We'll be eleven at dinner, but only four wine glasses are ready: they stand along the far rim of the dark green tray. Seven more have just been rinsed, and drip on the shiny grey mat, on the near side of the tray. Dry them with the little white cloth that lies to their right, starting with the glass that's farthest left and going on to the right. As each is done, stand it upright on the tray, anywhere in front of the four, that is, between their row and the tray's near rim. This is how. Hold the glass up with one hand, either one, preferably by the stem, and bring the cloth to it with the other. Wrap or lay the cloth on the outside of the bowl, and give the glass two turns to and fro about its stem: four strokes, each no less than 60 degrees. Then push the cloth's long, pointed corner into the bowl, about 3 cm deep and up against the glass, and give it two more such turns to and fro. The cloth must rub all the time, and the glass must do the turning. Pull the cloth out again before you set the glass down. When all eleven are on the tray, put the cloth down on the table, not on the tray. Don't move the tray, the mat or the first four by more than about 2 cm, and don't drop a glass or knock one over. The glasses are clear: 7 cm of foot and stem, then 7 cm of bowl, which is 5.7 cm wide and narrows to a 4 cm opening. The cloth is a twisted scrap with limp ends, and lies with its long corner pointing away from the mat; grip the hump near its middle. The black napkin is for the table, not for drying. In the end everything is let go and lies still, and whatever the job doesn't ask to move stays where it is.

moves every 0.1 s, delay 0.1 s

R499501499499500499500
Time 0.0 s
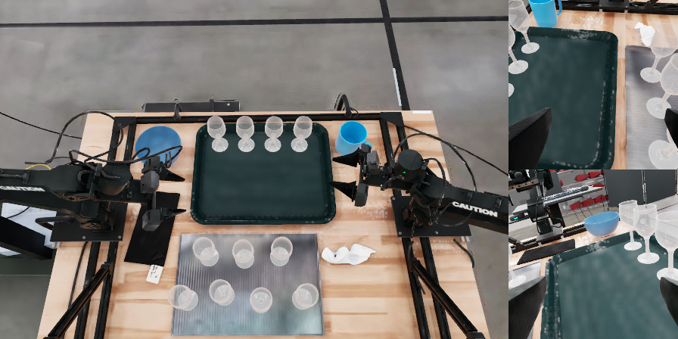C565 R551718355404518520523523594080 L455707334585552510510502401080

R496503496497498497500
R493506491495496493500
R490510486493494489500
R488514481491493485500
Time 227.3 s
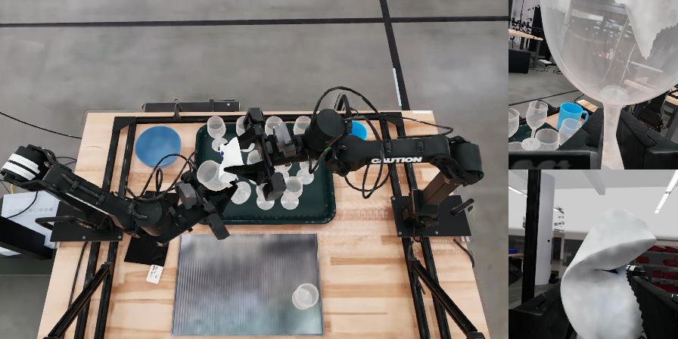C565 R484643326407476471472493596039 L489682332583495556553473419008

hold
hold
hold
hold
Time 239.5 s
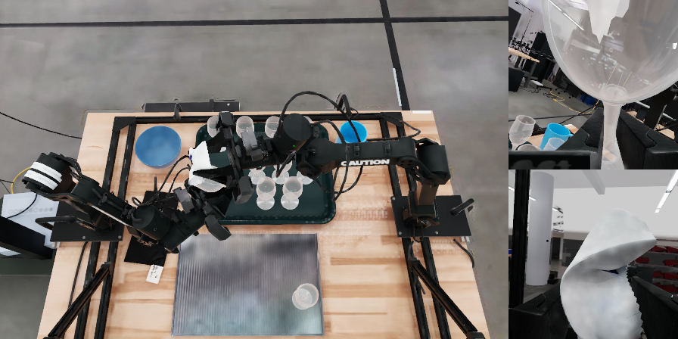C565 R469645325407475471472493596039 L488682332579476557546461420008

hold
R505478500
R509457501
R521447499
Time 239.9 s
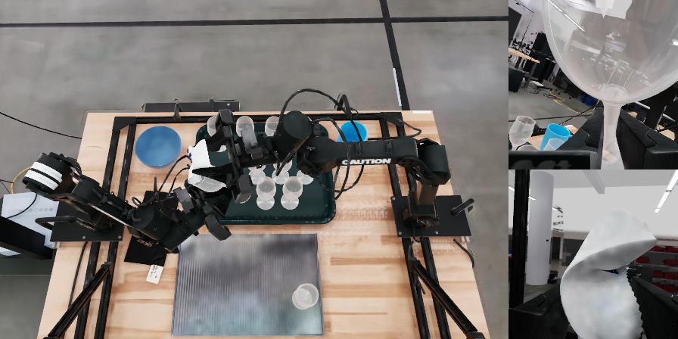C565 R470641326407476472472493596039 L488681332578476557546461420008

R530450498
R521472499
R508490500
R499502500
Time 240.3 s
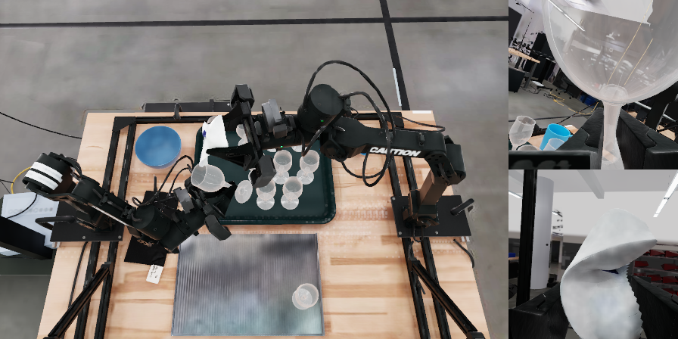C565 R479624326407475472473493596039 L488681332578476557546461420008

R499502499
hold
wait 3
L502508504501500502493
L507530518504498510493
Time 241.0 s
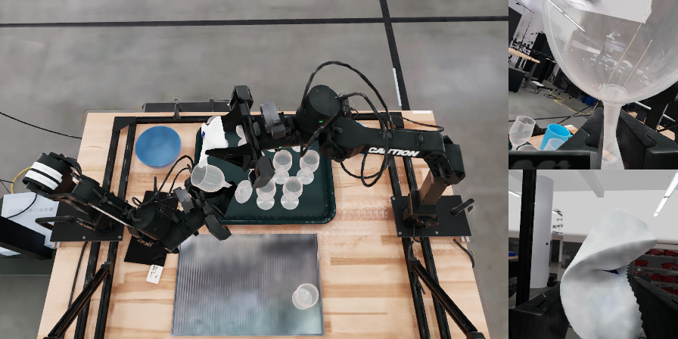C565 R478625326407475472473493596039 L488682332578476557546461420008

L511560537507497519493
L506586554507496528493
L492602564503495533493
L475609566498494535493
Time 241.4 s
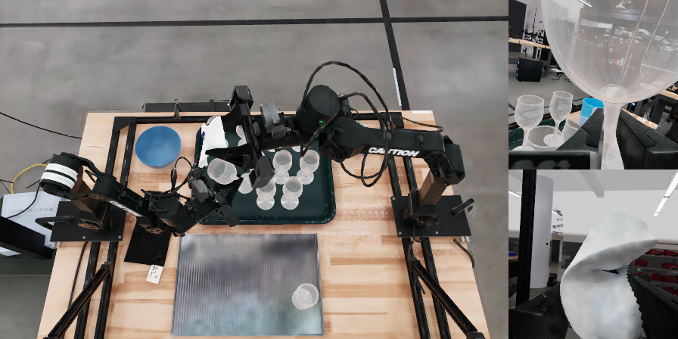C565 R478625326407475472473493596039 L491702345580490559556479420008

L461601557493493532493
L457580542491494526493
L469550523493496516493
L486521508496498507493
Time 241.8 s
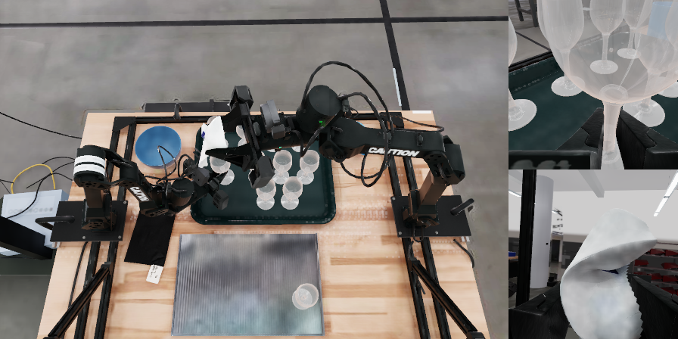C565 R478625326407475472473493596039 L475743369569532565568501427008

L497504501
hold
hold
hold
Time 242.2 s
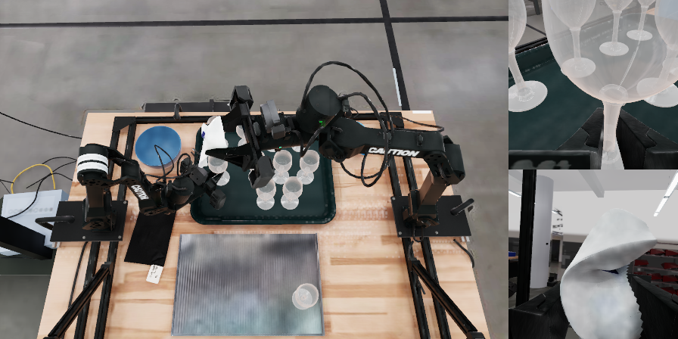C565 R478625326407475472473493596039 L473746370567536565569502427008

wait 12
L500505500
L501510501500500499493
L501509501
L501506500
L500505500
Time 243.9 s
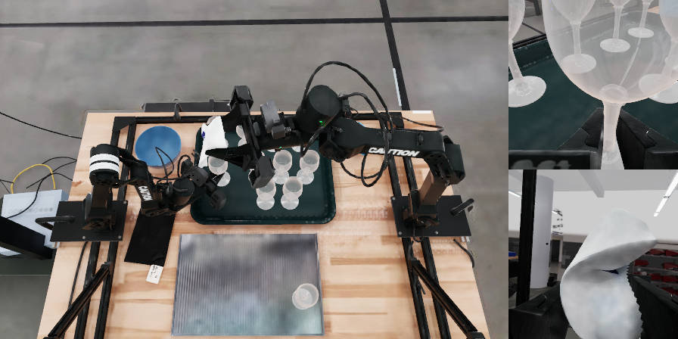C565 R478625326407475472473493596039 L473749370568535565569501428008

L500503499
L501501499500500500533
L500502500500500500533
L500501500500500500526
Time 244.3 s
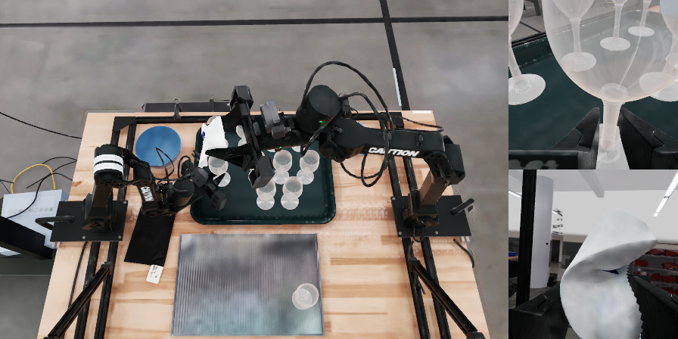C565 R478625326407475472473493596039 L473750370568535565569501428023

L500501499500501500507
hold
hold
hold
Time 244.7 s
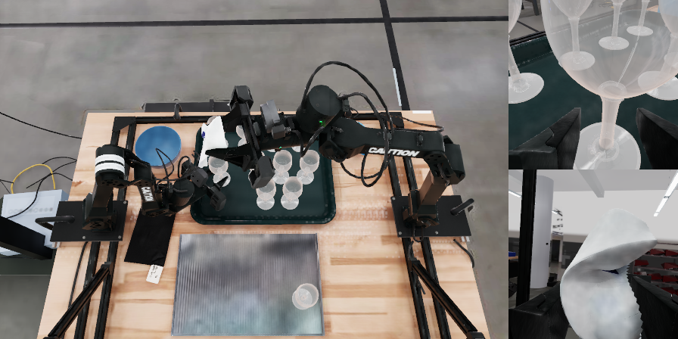C565 R478625326407475472473493596039 L473750370568534565569501427039

L494495495
L488490489
L478482479
L470476472
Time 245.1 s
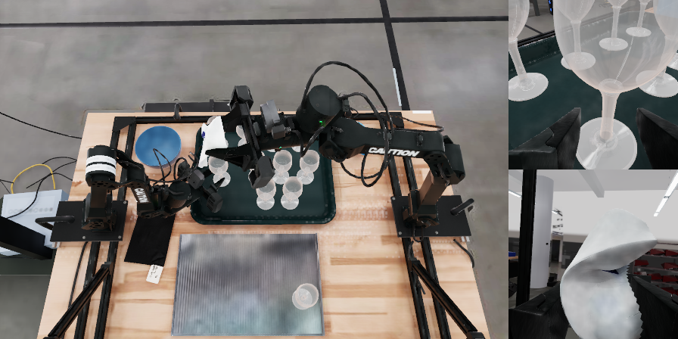C565 R478625326407475472473493596039 L471748368568534565569501427039

L475481477
L484488486
L494494495
L498498498
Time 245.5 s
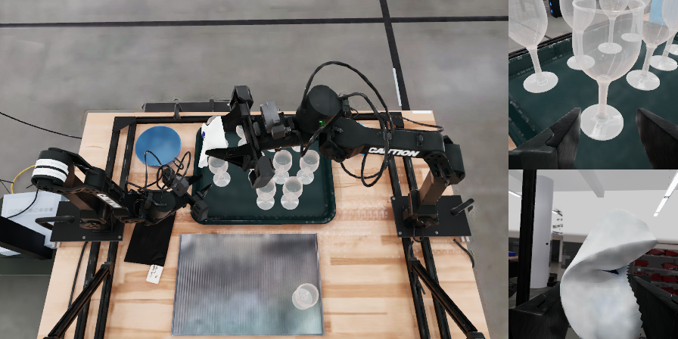C565 R478625326407475472473493596039 L462740359568534565569501427039

hold
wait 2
L506499496499502500500
L521500486499508501500
L542499471499516502500
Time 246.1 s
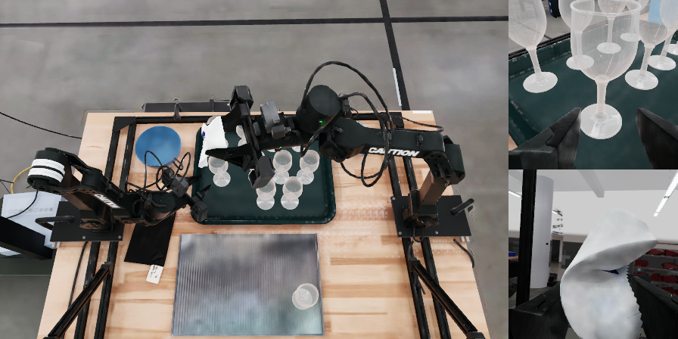C565 R478625326407475472473493596039 L463740358569535563567501426039

L559499454499524502500
L569499438499530502500
L572499424499534501500
L569499414499536500500
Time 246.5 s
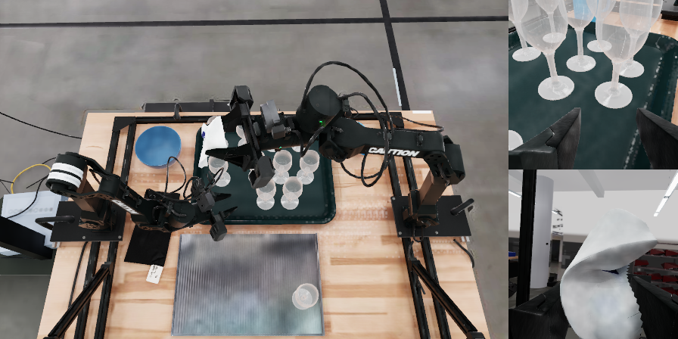C565 R478625326407475472473493596039 L487740338585538536539501408039

L561501407500537499500
L549501407501536498500
L537501413501533497500
L526501423501529497500
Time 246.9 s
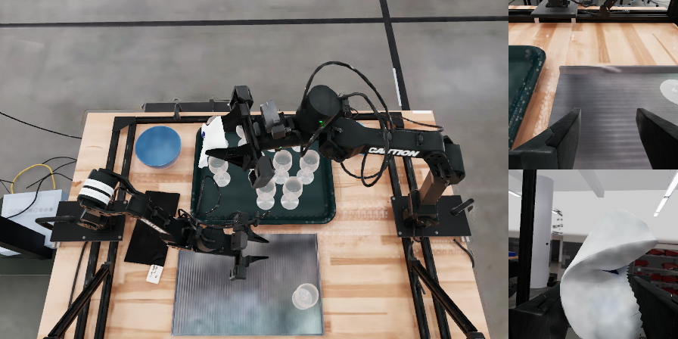C565 R478625326407475472473493596039 L511741302593537491490500401039

L517501441501522497500
L508501464501513498500
L503501486500505500500
L501500496
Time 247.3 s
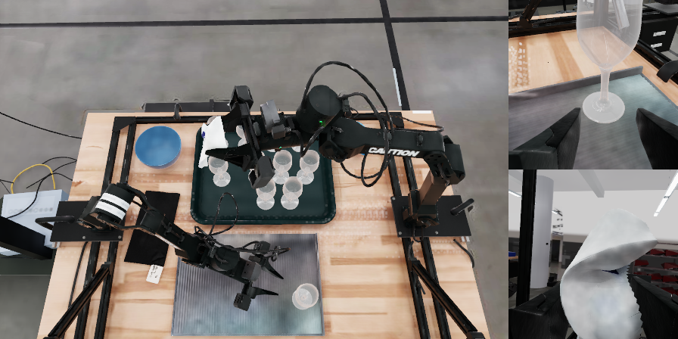C565 R478625326407475472473493596039 L517742282588534467464502407039

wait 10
R501498501
hold
hold
hold
hold
hold
hold
hold
hold
hold
R500501500
R503506500
R507511500
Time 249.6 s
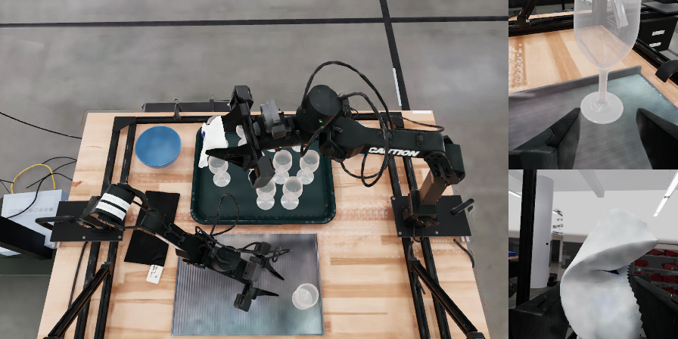C565 R478625326407475472473493596039 L517743281588535467464502407039

R511516500
R514520500
R518525499
R521529500
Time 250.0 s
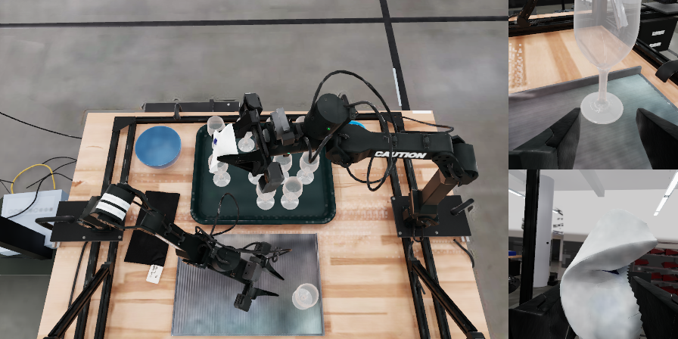C565 R482631326407475472473493596039 L517742281588535467464502407039

R523531500
R526531500
R527532499
R526531499
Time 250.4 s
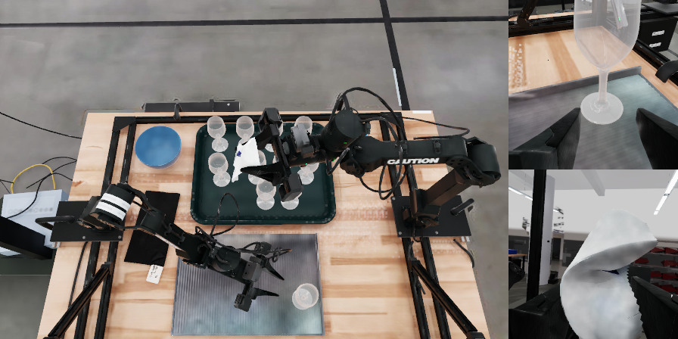C565 R493644326407475472473492596039 L517742281588535467464502407039

R524528499
R521523499
R516519499
R510511500
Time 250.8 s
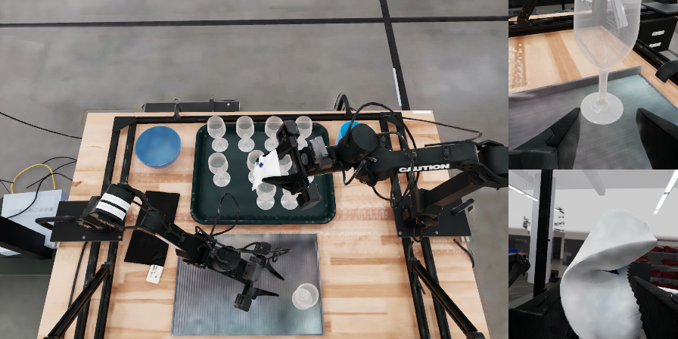C565 R502654325407475472473492596039 L517742281588535467464502407039

R504505500
hold
hold
hold
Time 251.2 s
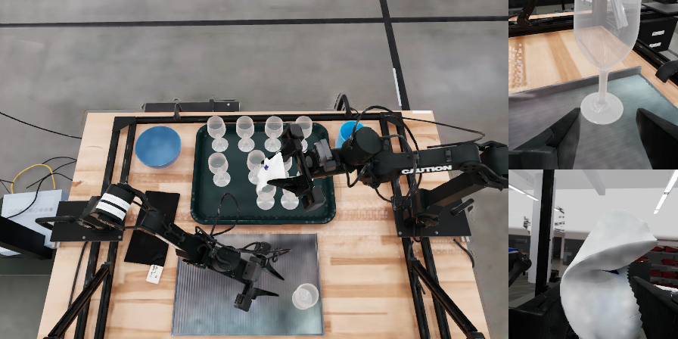C565 R504656325407475472473492596039 L517742281588535467464502407039

hold
L505502498
L510505497
L514503495
L514504495
L513504495
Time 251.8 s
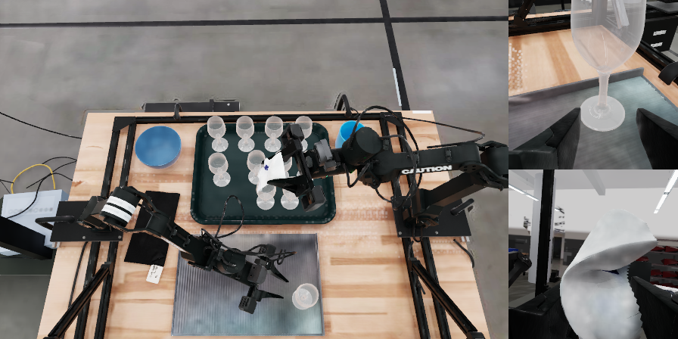C565 R504656325407475472473492596039 L520744280588535467464502407039

L512504496
L512504495
L513504496
L514505495
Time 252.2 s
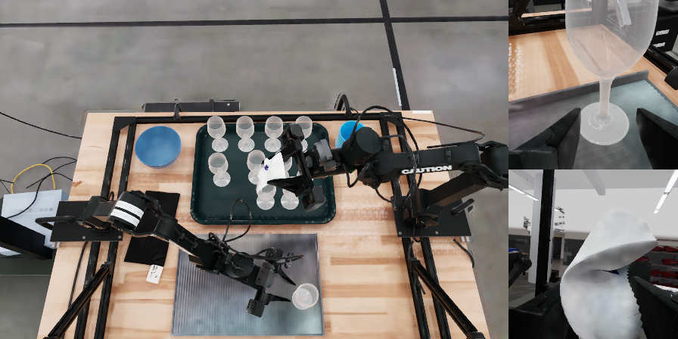C565 R504656325407475472473492596039 L526746278588535467464502407039

L514504496
L514503494
L512503496
L512504495500500500491
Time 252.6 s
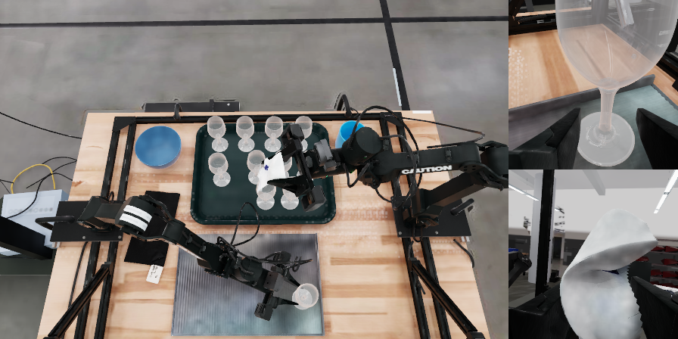C565 R504656325407475472473492596039 L531748276588535467464502407039

L513503496500500499491
L511503497500500500488
L508502498500500500493
L504501499500500500472
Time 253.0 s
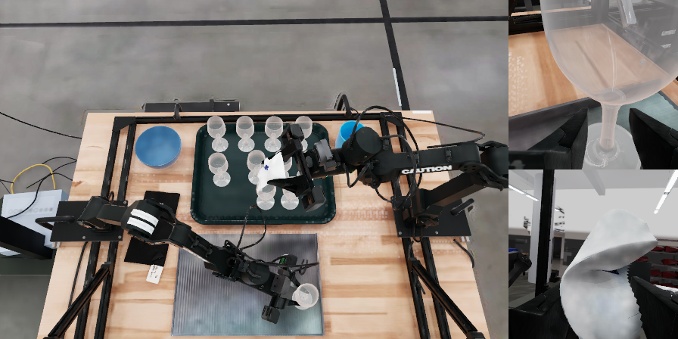C565 R504656325407475472473492596039 L535750275588535467464502407029

L501500500500500500475
L500500500500500500486
L500500500500500500493
L501499500500500500493
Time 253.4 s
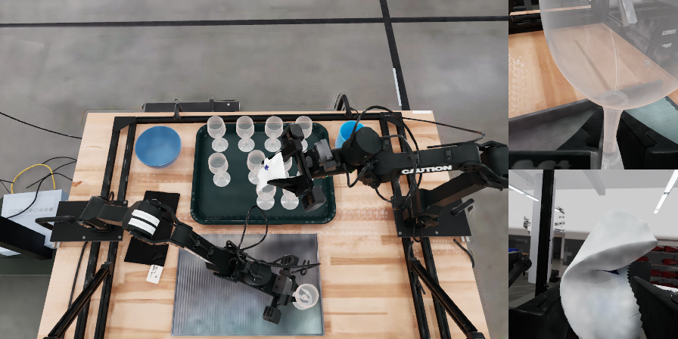C565 R504656325407475472473493596039 L536750275587535467464501407008

L500500500500500500493
L497497502
L493495505
L486489510500497500493
L480485513500495500493
L472476520500494499493
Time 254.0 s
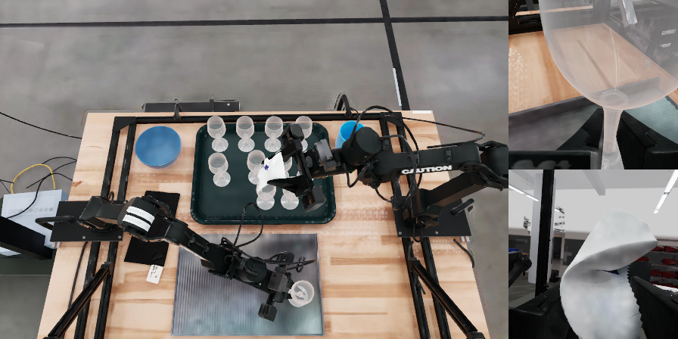C565 R504656325407475472473493596039 L532748277588536468466501406008

L466471525500494500493
L463468528500494500493
L465466529500494500493
L467465530500494500493
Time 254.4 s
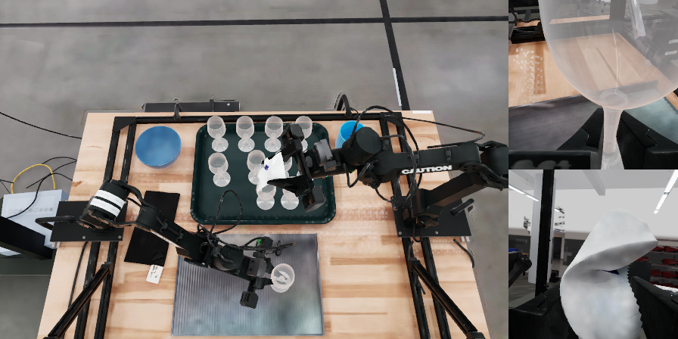C565 R504656325407475472473493596039 L518735286590535475473502404008

L468465530500494500493
L469465531500494500493
L471463532500495500493
L473462533500495500493
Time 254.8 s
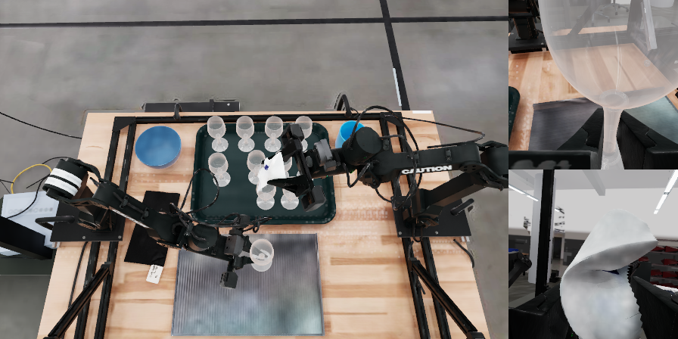C565 R504656325407475472473493596039 L506721298592535483481502402008

L475462533500494500493
L478461534500494500493
L480460535500494500493
L483458536500494500493
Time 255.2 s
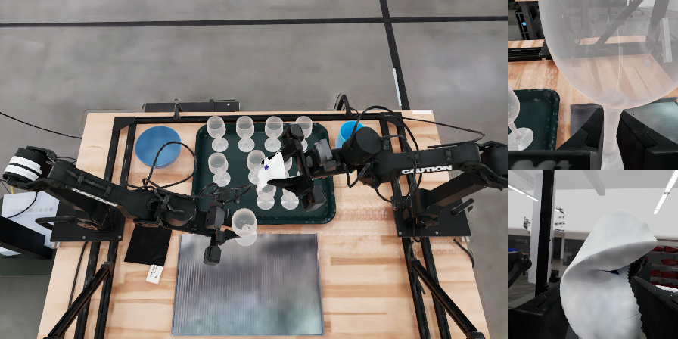C565 R504656325407475472473493596039 L496705312593536490489501401008

L486457535500495500493
L489456536500495500493
L491456536501494499493
L495473521501497499493
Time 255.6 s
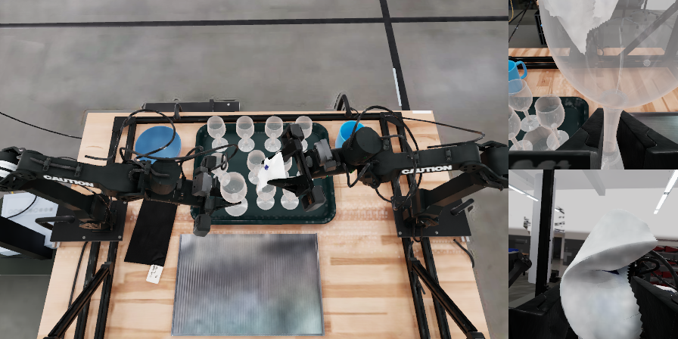C565 R504656325407475472473493596039 L491688326593536497497501400008

L498490508
hold
hold
hold
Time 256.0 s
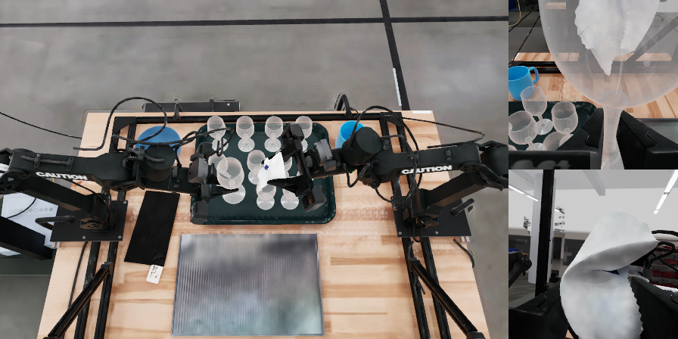C565 R504656325407475472473493596038 L490684330594535499498501400008

hold
R495497500 L500499500499496497493
R490493500501499500500 L500499501498492495493
R488491501 L500499501497490493493
R492494500 L500500501497493495493
R492494501 L500499501498493495493
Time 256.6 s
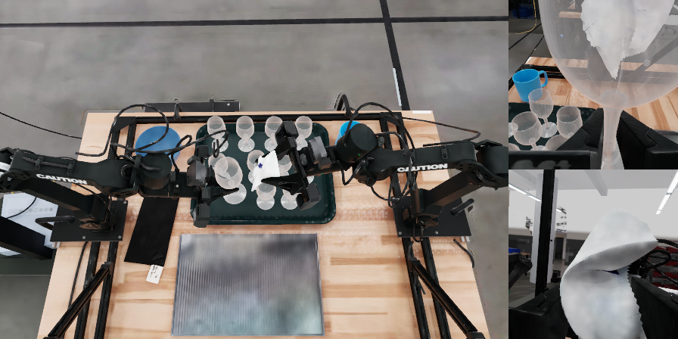C565 R501654325408475470471492595038 L490684330595529507508499400008

R489493501 L499498502497492494493
R487491500501499500500 L499499501497490493493
R491493500 L499499501498493495493
R492494500 L500499501498493495493
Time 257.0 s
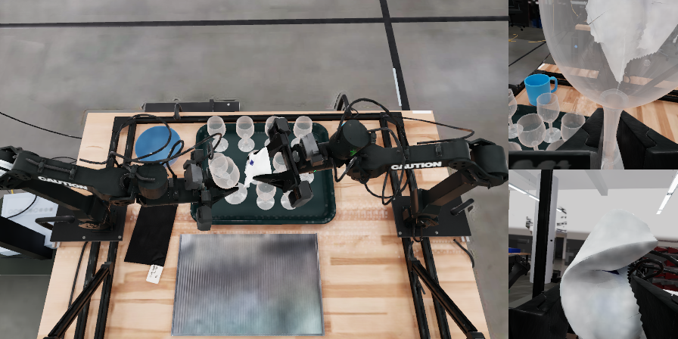C565 R497651326408475470471492595038 L490683330596522517519495402008

R490493501 L500500502497492494493
R488491500501499501500 L499499502497490493493
R491494500 L500498501498493495493
R492495500 L500499501498494496493
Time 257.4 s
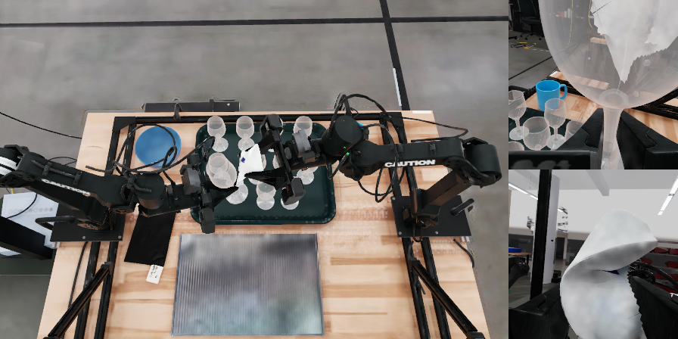C565 R493649326408475469471491595038 L490683331595515526527491404008

R491494501 L500500500498494495493
R490493501 L499500500498493495493
R491494500 L499500501498493495493
R494496500501499500500 L499500501498495497493
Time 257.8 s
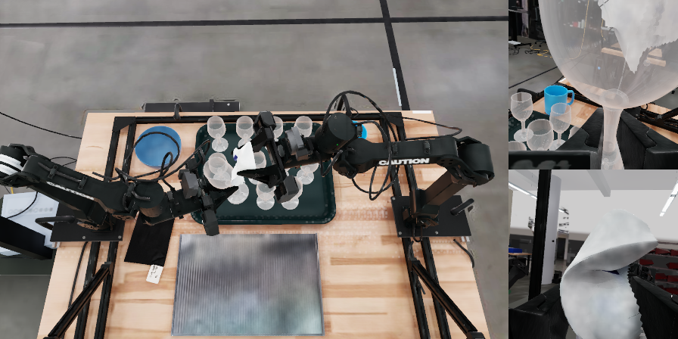C565 R489646326408475469470490595038 L490682331593509535536487408008

R494496501 L500500501498495497493
R494496502 L500500501498495496493
R494495500 L500499501499495496493
R494497500 L499500500499496497493
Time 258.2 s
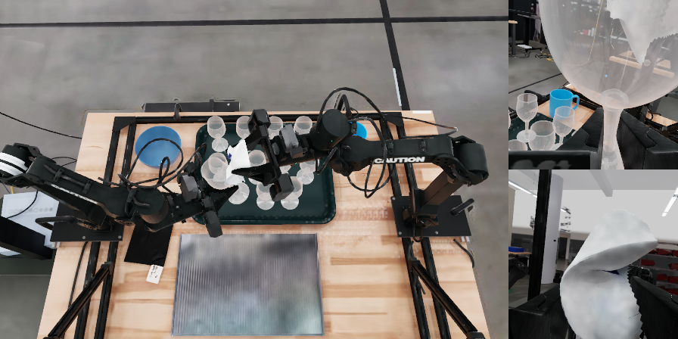C565 R487645326409475467469490594038 L489682331591505541541483411008

R495496500 L499500500499497498493
R496497500 L500500500499497498493
R496497500 L500500500499497498493
R496497500 L500499500499497497493
